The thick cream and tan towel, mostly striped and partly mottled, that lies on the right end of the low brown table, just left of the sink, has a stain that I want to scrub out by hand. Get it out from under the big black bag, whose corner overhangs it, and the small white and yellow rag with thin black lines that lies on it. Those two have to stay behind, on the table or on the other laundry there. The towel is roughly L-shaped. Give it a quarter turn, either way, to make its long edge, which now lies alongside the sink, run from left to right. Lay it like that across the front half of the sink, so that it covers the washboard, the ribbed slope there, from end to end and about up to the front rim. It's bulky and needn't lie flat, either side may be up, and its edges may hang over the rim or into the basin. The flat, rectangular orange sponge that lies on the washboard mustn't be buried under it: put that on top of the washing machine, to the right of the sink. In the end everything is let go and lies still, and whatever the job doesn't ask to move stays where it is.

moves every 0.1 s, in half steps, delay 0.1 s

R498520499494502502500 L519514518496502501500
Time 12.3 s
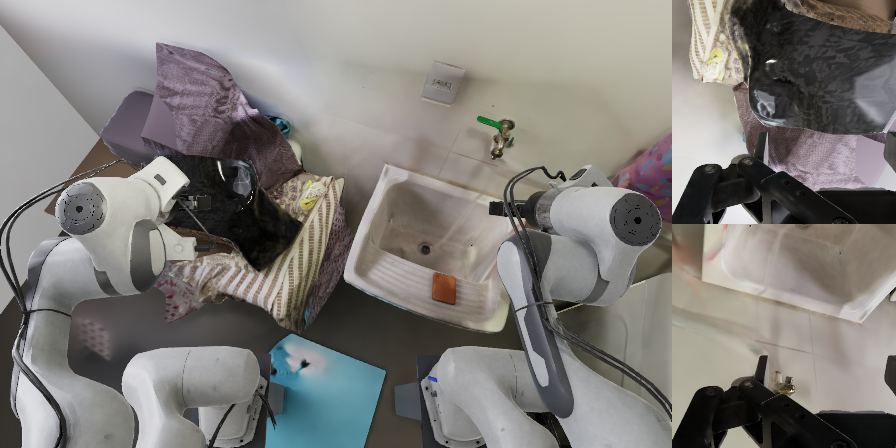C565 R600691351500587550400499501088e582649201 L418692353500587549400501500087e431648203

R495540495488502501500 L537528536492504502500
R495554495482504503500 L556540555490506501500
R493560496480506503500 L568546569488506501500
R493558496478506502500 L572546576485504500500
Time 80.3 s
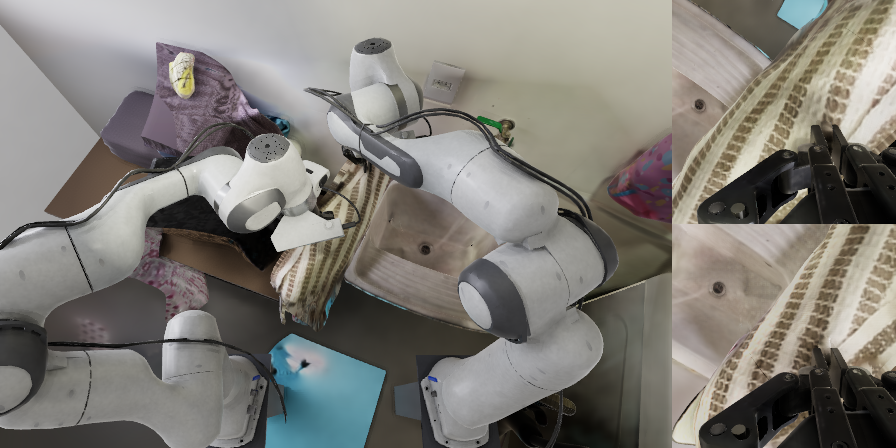C565 R522716390505599487402502482009e570628293 L489720342518598493403516481010e386636270

R486506502 L482504494494504508490
R485504504504504501491 L482504496496502507490
R485500506505502503491 L485504498496502507490
R486498510505502503491 L487504499498500507490
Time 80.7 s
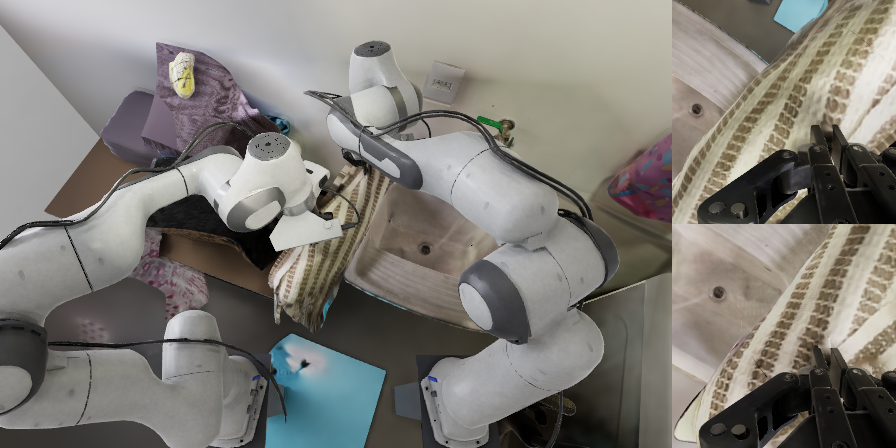C565 R522717389505599486401503483009e570628292 L488720341517598491403515482010e386635270

R490498511 L492504500
R496498509 L498502499
R500498508 L501502496
R500498506 L501502496
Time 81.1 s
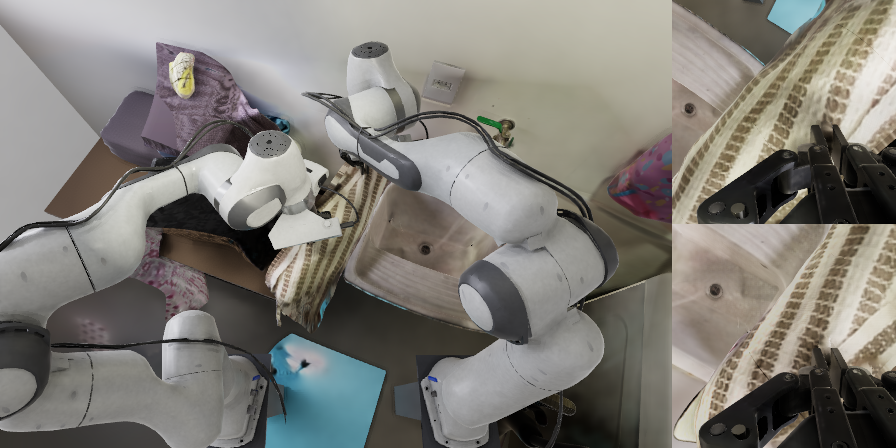C565 R520717389504599487401502484009e570628292 L486720341515598490403513482010e388634269

R500498506 L500502494
R499498504 L500502494
R499498504 L500500494
R499498504 L500500494
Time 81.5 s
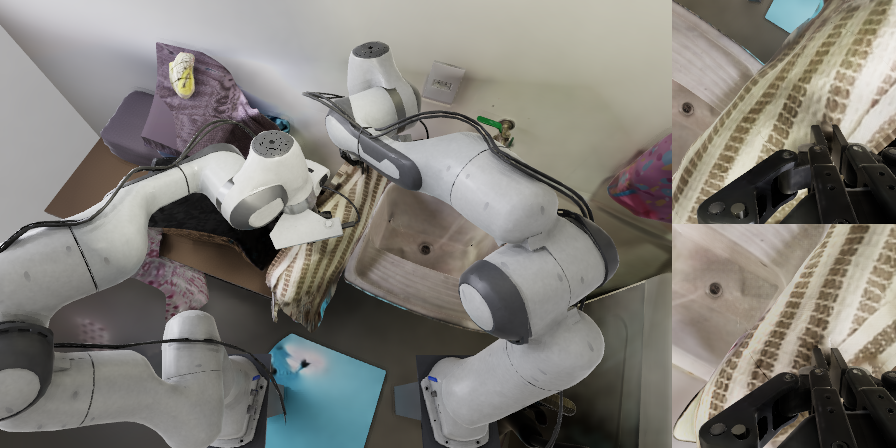C565 R521717390504599488401502484009e570628292 L486720342514599491402512481010e389634269

L500500494
L500500494
L500500494
L500500494
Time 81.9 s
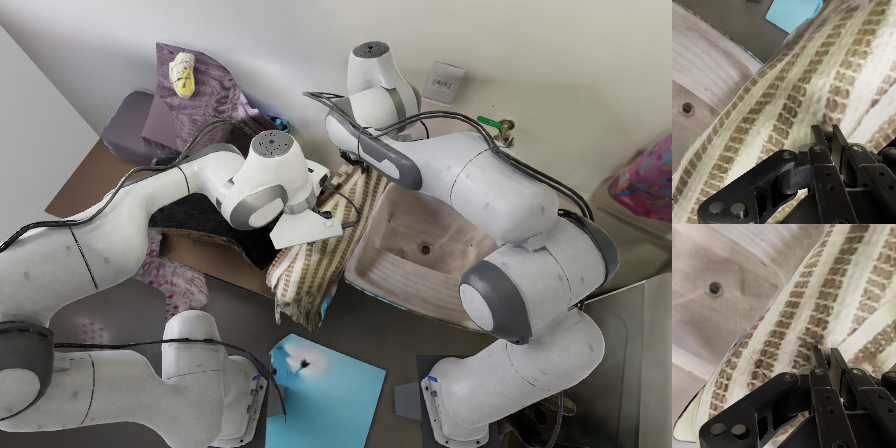C565 R521717390504599488401502484009e570628292 L486720342514599490402512481010e389634269

L500500494
L500500494
L500502494
L500502494
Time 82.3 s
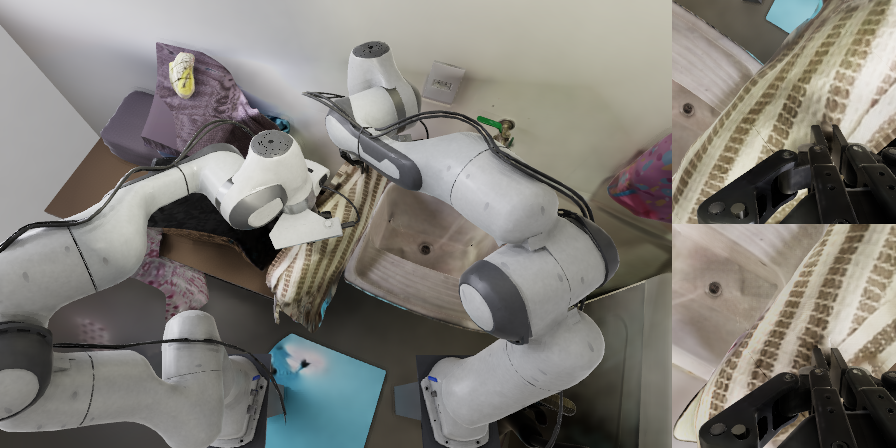C565 R520717390504599488401502484009e570628292 L486720342514599490402512482010e389634269

L501504496
L501504496
L501504496
L501504496
L501504498
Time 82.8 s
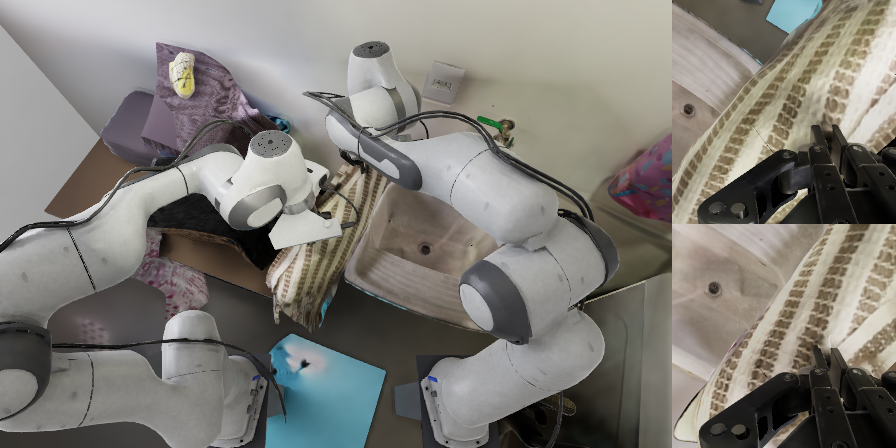C565 R520717390504599488401502484009e570628292 L486720341514599490402512482010e388634269

hold
hold
hold
hold
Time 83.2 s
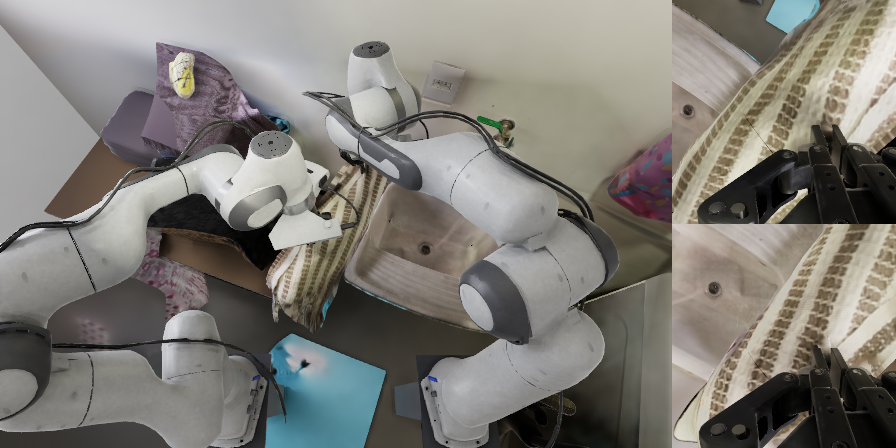C565 R520717390504599488401502484009e570628292 L486720341514599490402512482010e388634269

hold
hold
hold
hold
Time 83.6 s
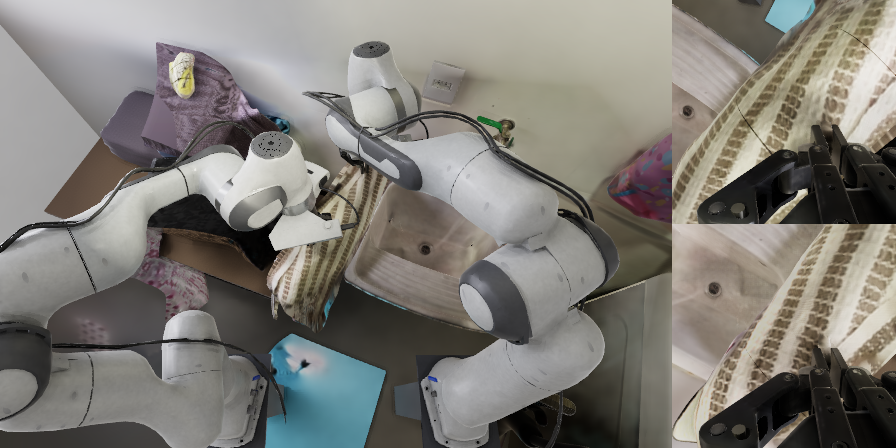C565 R520717390504599488401502484009e570628292 L486720341514599490402512482010e388634269

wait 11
R519486487502508499491 L504484499500510500490
R538470473502516499491 L508470498502518501490
R566448451504530501491 L514450496503532503490
R588430429505542503492 L515434494503544505490
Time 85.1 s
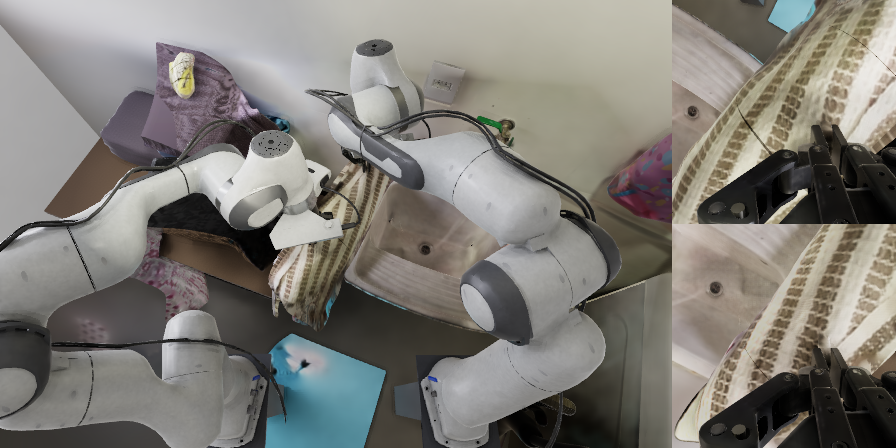C565 R523715390503599489401502487009e572627290 L488719341515598490402513485010e388634270

R598416411505548505492 L517422493504550507490
R600412401505552505492 L519418493505554509490
R596416395506552507492 L521418494505554511490
R594422394506552507492 L522418498505554511490
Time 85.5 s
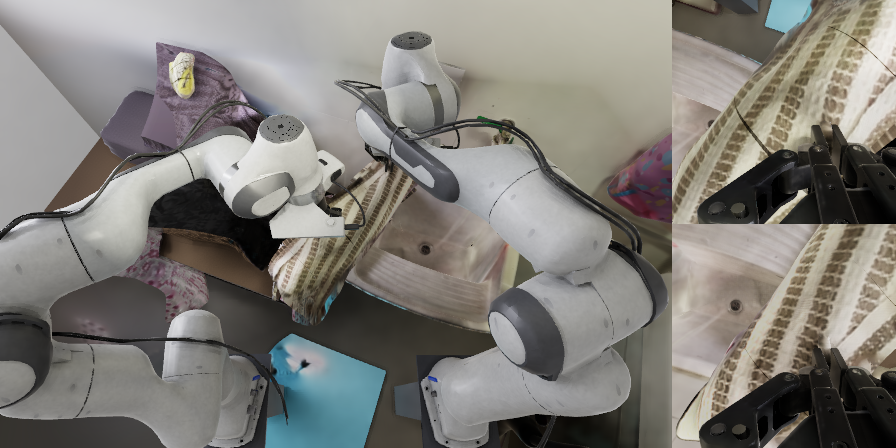C565 R535705384502600491400502505009e578623280 L491710341514599490401514502010e388635273

R589428393506552509492 L526418503505554511490
R587432394505552509492 L529418507506554513490
R585436394505552509492 L535420513506554515490
R586438396504552507492 L542422518506554515490
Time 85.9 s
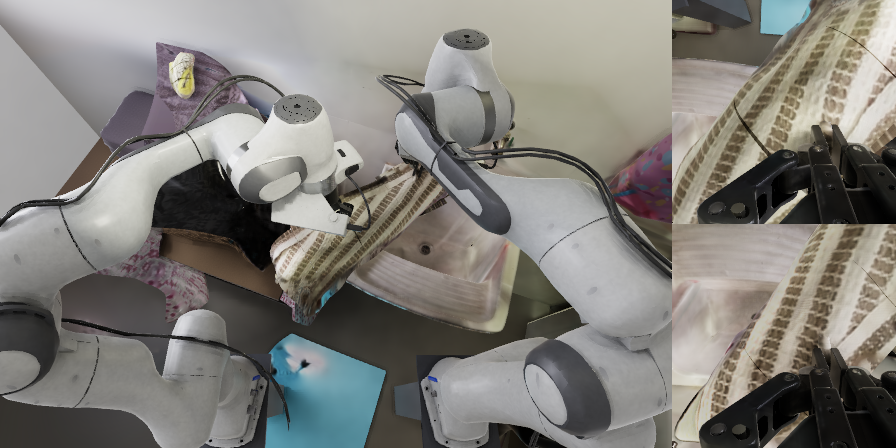C565 R550691372498600495405499532009e586621260 L497697341511599491405513529010e392634279

R580450406504550507492 L548434524506552515490
R577460415504548507492 L551444530506548513490e595466528
R562476430503540505492 L545458529503540512490e589470522
R564486437503538505492 L553464535503540512490
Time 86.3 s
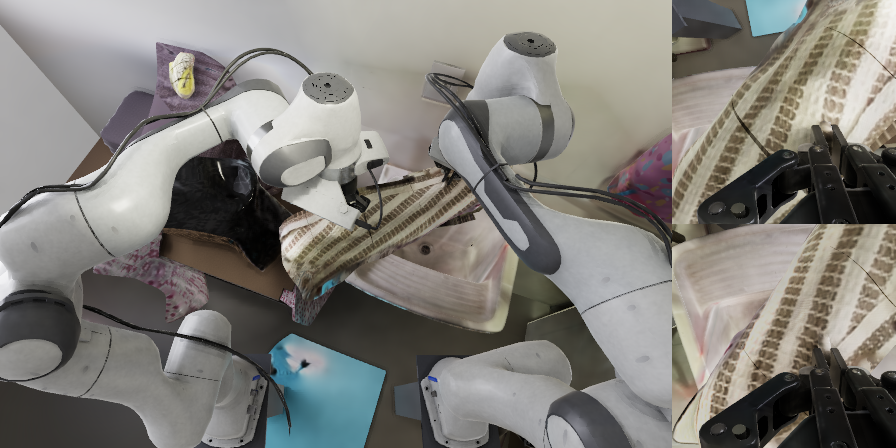C565 R562682362495600499414496550009e590623246 L504689344507600493413509548010e399631283

R567492441503538503492 L561468542505540511490
R561498448501534502492 L556472539505536509490
R564502452502534501492 L564476545507536511490
R567506455502536501492 L571478549507538511490
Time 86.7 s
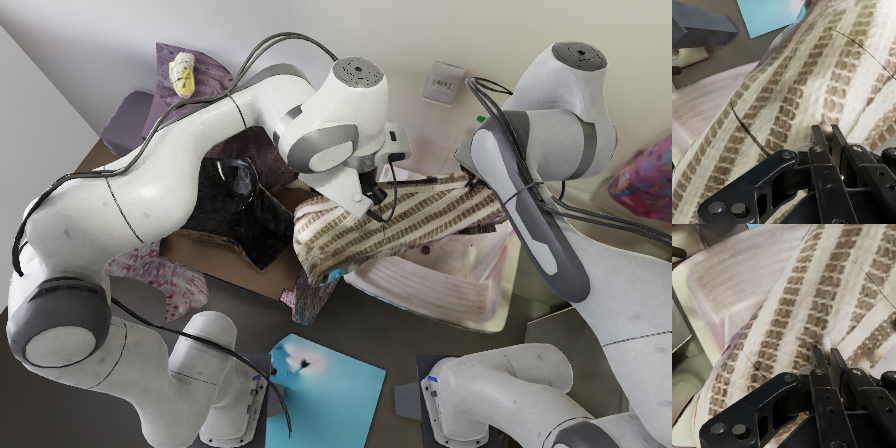C565 R574678356493600503424493565009e591626236 L513685348505600494423507564010e411628287

R565508458502534501492 L572480551507536511490
R570508460502536501492 L579482555509536510490
R571508462504536501492 L584482558513536509490e674482445
R569510465504536499492 L585482560515536508490e713492407
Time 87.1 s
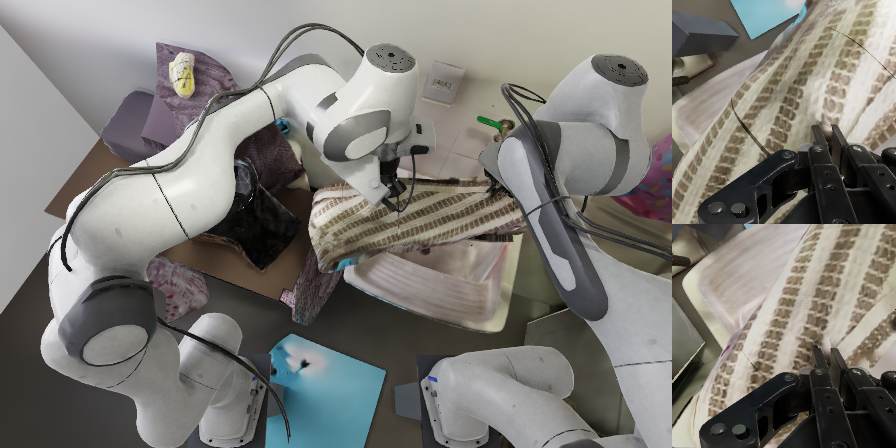C565 R585677352493600506435491575009e590628230 L524684354504600493434508575010e426625286

R567510465504536501492 L587480562517536508490
R564510468504536501492 L588478565522538511490
R563510471504538501492 L590478571526538514490
R539512477504530501492 L566492559524528519490
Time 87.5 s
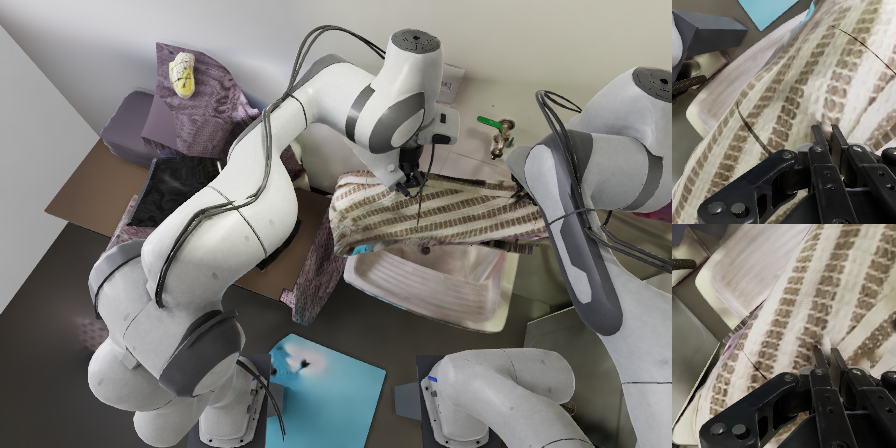C565 R597677348495599509447490584009e589630225 L537682359508599493447510584010e450625277

R536514480505528503492 L566502559519526518490
R536514480505528503492 L567502558514528515490
R542514480505532503492 L576494560511532510490
R531514483505526503492 L560492552508528508490
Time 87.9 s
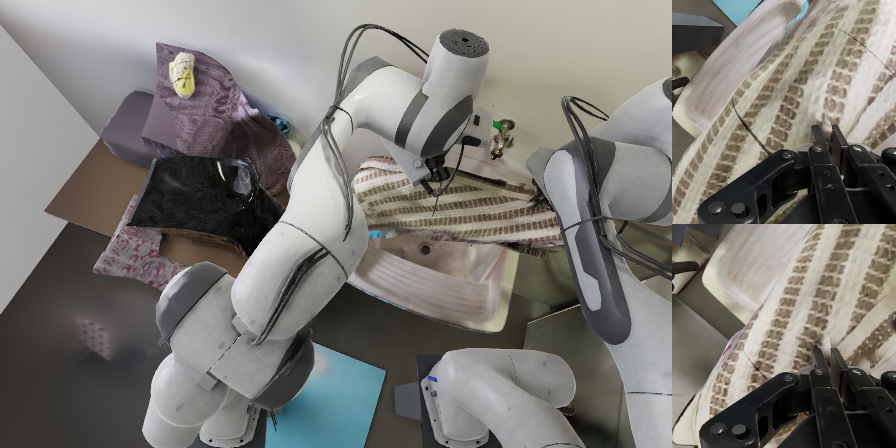C565 R606677346497599512459488590009e586632222 L548682364503600501457501590010e470631273

R529520484505526503492 L562502554508528508490
R529528486505528503492 L567510557506530509490
R536534486505530503492 L577514562506532509490
R524530489503524503492 L558516555506526509490
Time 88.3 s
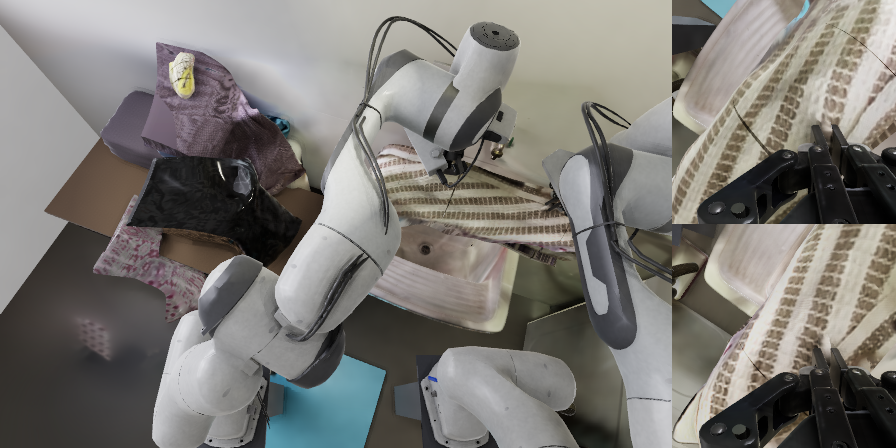C565 R614677344498599514470486594009e585633221 L559681369503600503468499595010e480639279

R506552498501520504492 L538542556505522509490
R489574507499516504492 L521566556503518510490
R483594515497514505492 L509582558500518508490
R482582511497512505492 L503568551498514507490
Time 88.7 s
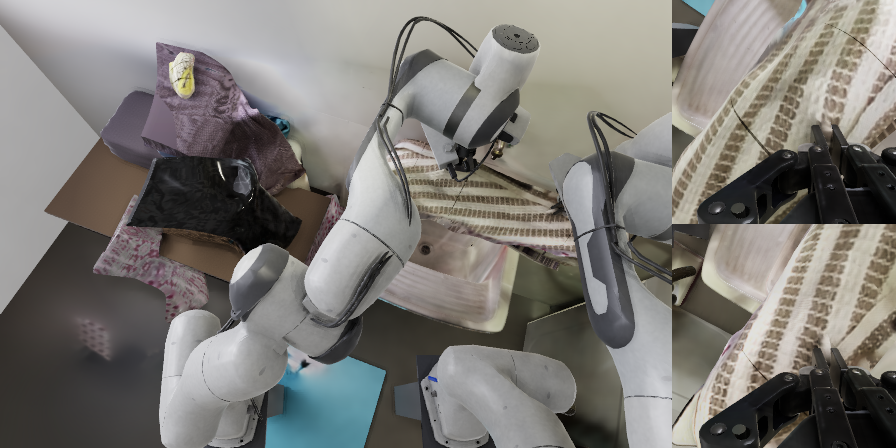C565 R618683344499599515478485596009e583633221 L566687374501600504476497597010e487647286

R480588510493510506492 L500574546497512505490
R479592508494510508492 L497580542497512505490
R477602508492508508492 L494590541495512505490
R478586504492508508492 L493576537497510503490
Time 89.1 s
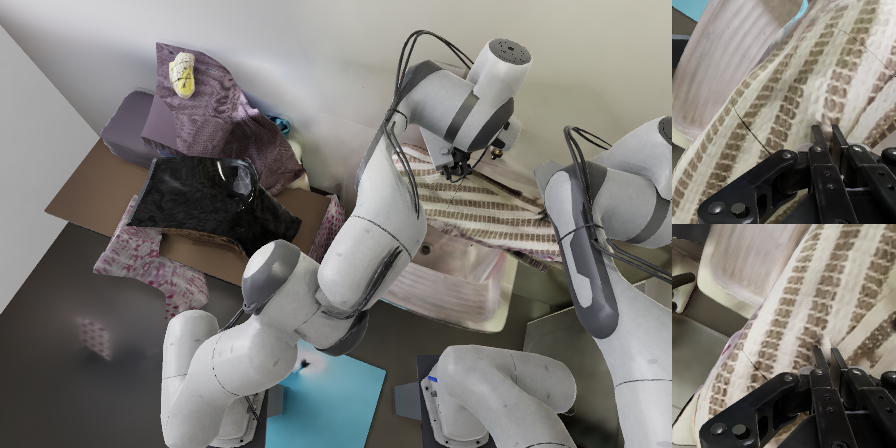C565 R617692346498599513481487597009e583632222 L566696377498600501479498598010e490651289

R473584491490504511492 L484578519493506504490
R470584479487502514492 L477580500489504507490
R465592468486500516492 L469586486486502508490e514510484
R467576471487500514492 L470570489489502507490e512506484
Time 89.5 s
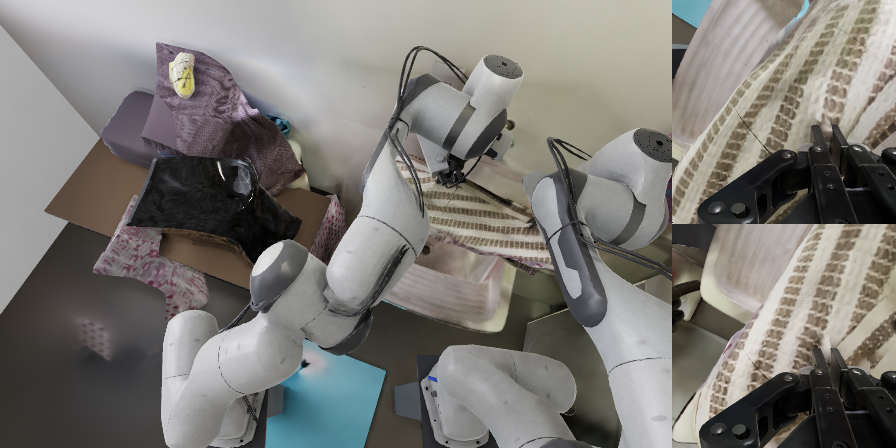C565 R616704346497600509482491598009e584630225 L566707377495600498481501598010e492654290

R463572464488498516492 L465566478489500507490
R461568457488494516492 L460562465490496509490
R459572449488492518492 L455564454488496507490
R461558455490494515492 L459552463489496507490
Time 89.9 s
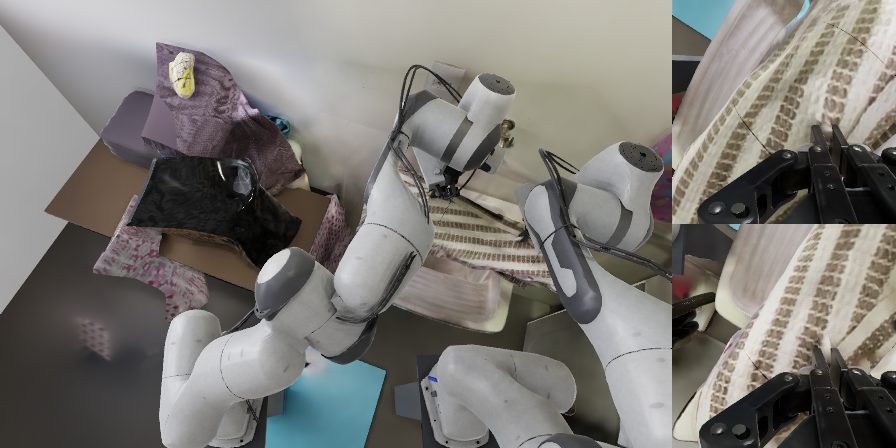C565 R614715341492600501482498598009e584630226 L563717371490599491479507598010e494655286

R457558449490492515492 L453558455489492507490
R450558445488490516492 L445564449488490507490
R446562436488488516492 L440572438486488510490
R448550446490490515492 L445562451488490507490
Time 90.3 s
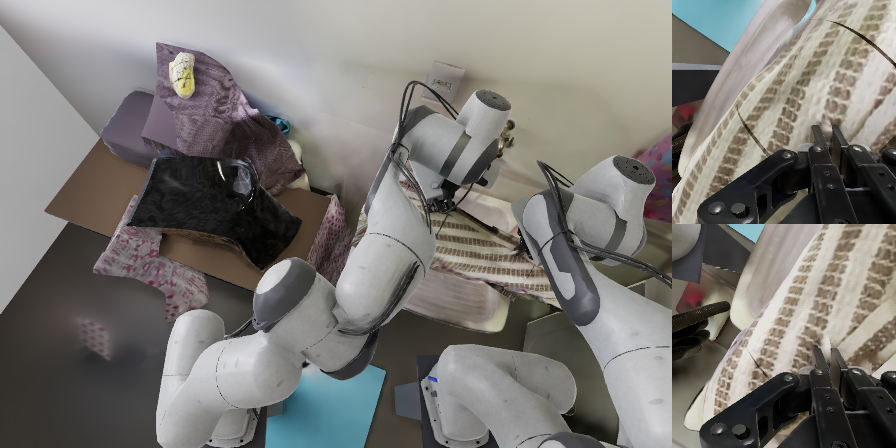C565 R613722334488599495479502598009e584630226 L561723363488598485477512597010e493652281

R448552444490490515492 L447566450490488509490
R445556442490490515492 L445574451488488509490e498488461
R444564438490490515492 L441584443489486511490e500492461
R447554450492492515492 L447576458490488511490
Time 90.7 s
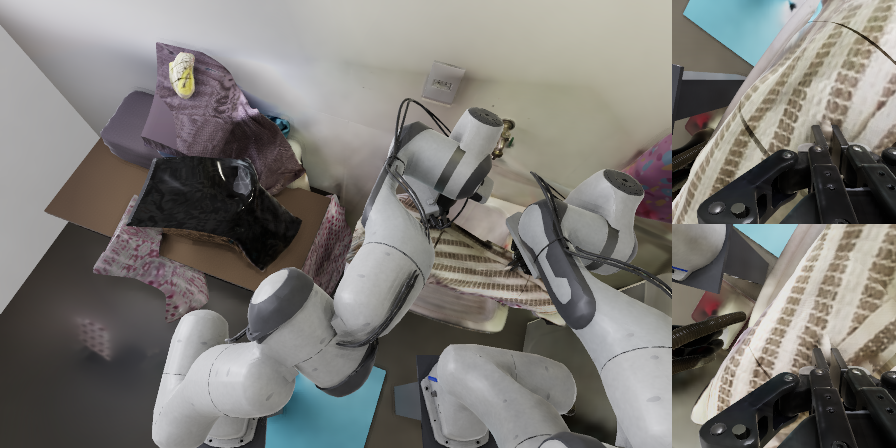C565 R611730327485598488475508596009e584630225 L557728353486597479474517595010e493650275

R446560452492494515492 L448584462490488511490
R447566456492494517492 L449590464489488511490
R445576457490492517492 L446600463489488511490
R450566470494494516492 L452588476490490511490
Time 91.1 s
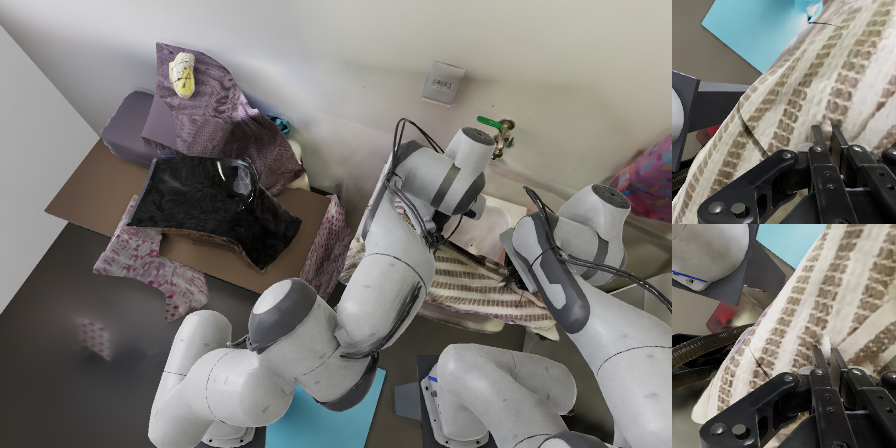C565 R609738319482596481471514595009e584630226 L554736344483594472470522593010e493649271

R454574475493494514492 L456594475490490511490
R457582480493492514492 L457600472489490511490
R457594480492492515492 L456608466487488514490
R460604484490492517492 L456618466483488515490
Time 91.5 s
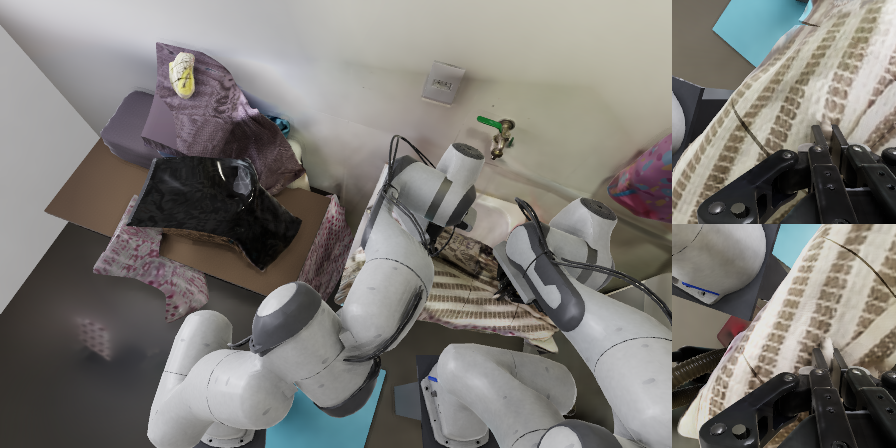C565 R607747313479594475469518593009e586628229 L552746338481593467467526591010e494651270

R461608486488492518492 L460616475483488515490
R467594492488496516492 L465602487487490514490e536552517
R471584501489498513492 L467594499487492514490e535554522
R477576508491498513491 L468584504489494513490
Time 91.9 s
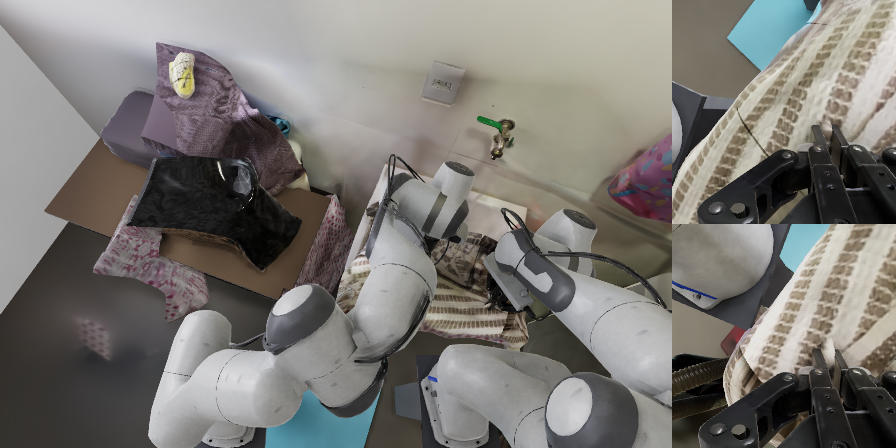C565 R605760310476592468464522591009e589624242 L550759332479589460463530588010e498655270

R475566509491500513491 L467576509489494513490
R475554513493500512491 L466568513489494511490
R476534513494500510491 L467554517490496511490
R476528513494502510491 L468548521492496508490
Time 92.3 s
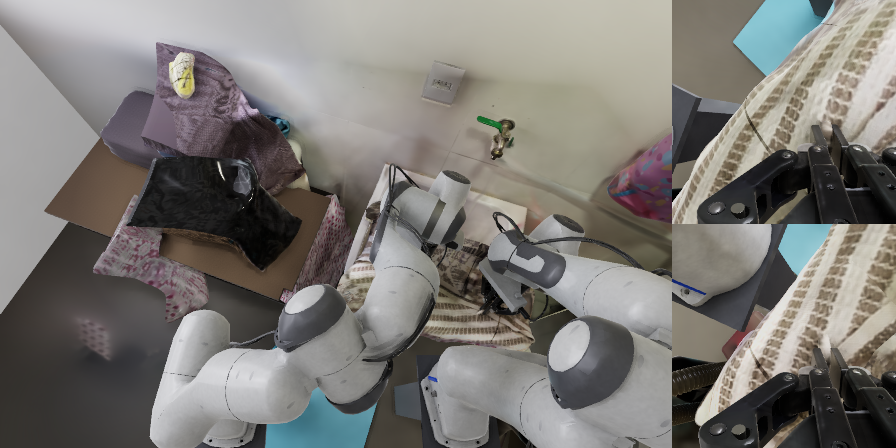C565 R605769309474590464462524589009e592622256 L550767330477587456461533586010e501660271

R478524510496502509491 L469544523494496508490
R480524510496500509491 L468546521494496508490
R479526508498500507491 L468548519494496508490
R480528510498500507491 L468550519494496510490
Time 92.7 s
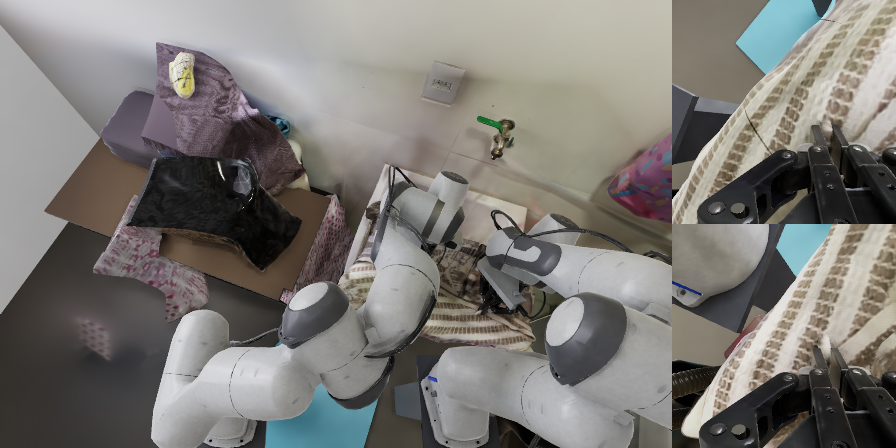C565 R605772309473588462462526589009e593622263 L550769331477586455460534585010e502662273

R480528510498500507491 L467552517492496510490
R482522511500500506491 L467548515492498510490
R482518511500498506491 L466544513494498510490
R485512512502498506491 L466540511494498510490
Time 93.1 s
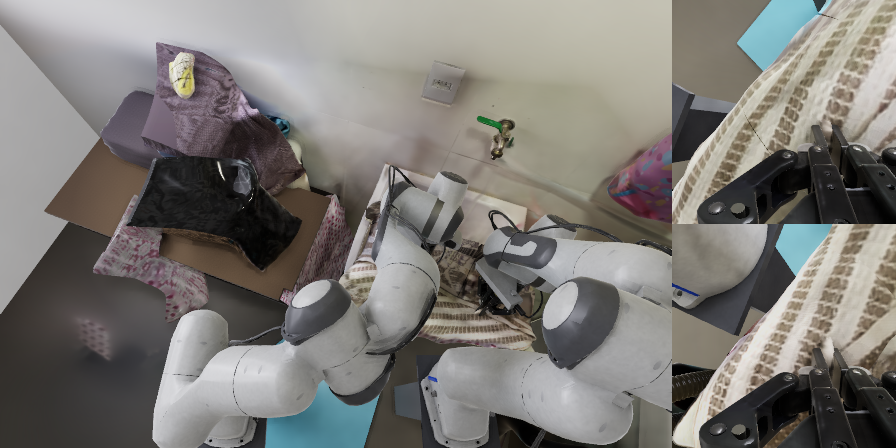C565 R604774309472587460462528588009e593622268 L551771331477586454460535585010e503664274

R485508512502498506491 L466538511494498510490
R485508512503500505491 L466536511494498508490
R485506512503500505491 L465536509494496508490
R485506512 L465534509496498507490
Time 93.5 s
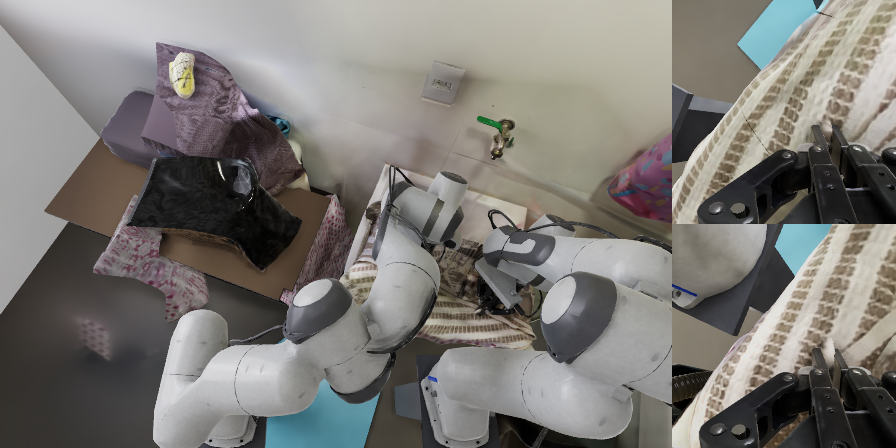C565 R604775309471587460462528588009e594622270 L551772332477585453459535584010e503665275

R486504510 L467530509498498507490
R488502509 L469526508498500507490
R490500509 L469524508498500507490
R490500509 L469524508498500507490
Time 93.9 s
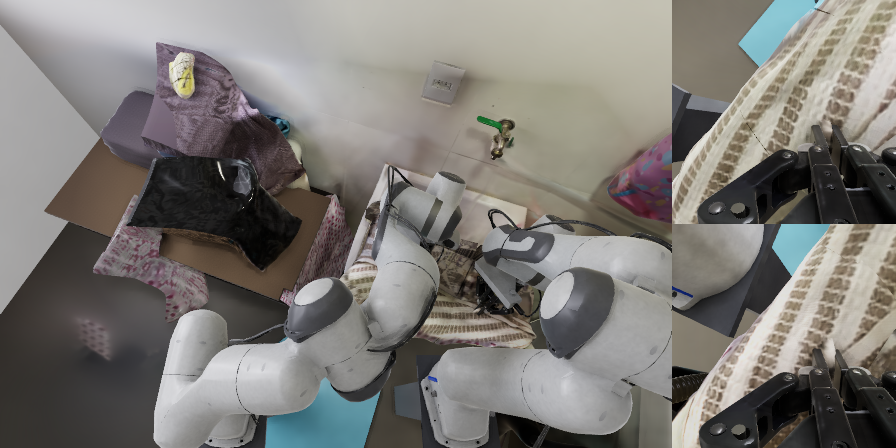C565 R604776310470587460461528588009e594622271 L550773332477585453459535584010e503665275

R490500509 L469524508498500507490
R489500507 L469524508498500507490
R489500507 L469524506498500507490
R489500507 L469524506498500507490
R489500507 L469524506498500507490
R489500507 L469524506498500507490
R489500507 L469524506498500507490
R489500507 L469522506498500507490
R490496509502500501540 L470520510498500507540
R492492510502500501540 L472516512498500507540
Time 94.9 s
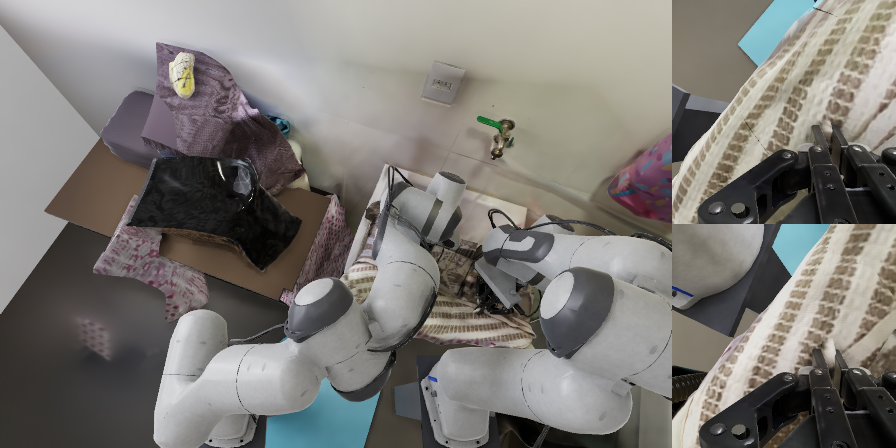C565 R604776310470587460461527588010e594622271 L550773332477585453459535584010e503665276

R498476517502500499540 L476502519498500507540
R501464512498504501540 L482486526498500507540
R512432515496504501540 L490452546498500507540
R518400522494506502540 L497422567498500507540
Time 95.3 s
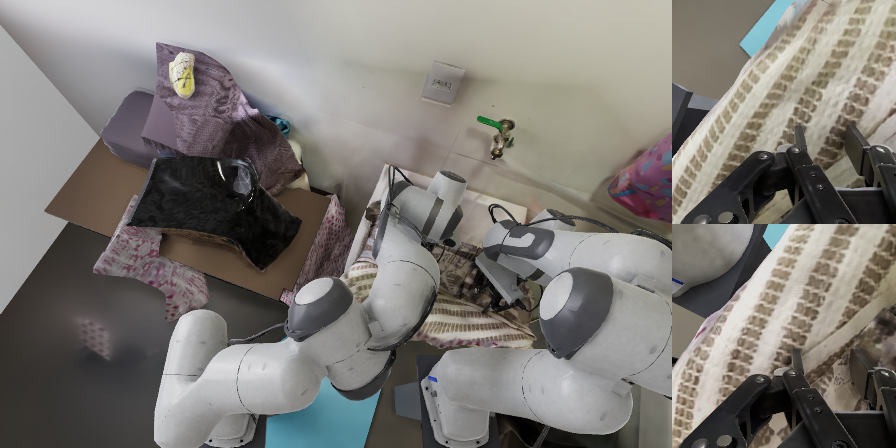C565 R605775314472588462459525588041e593622272 L551773332477585452459536584036e503666276

R526374526494506502538 L511400580500500506540
R533364524494506500528 L522390583501500504534
R533374514493506498519 L524400574502502506525
R530388504491508496509 L522416565503502505517
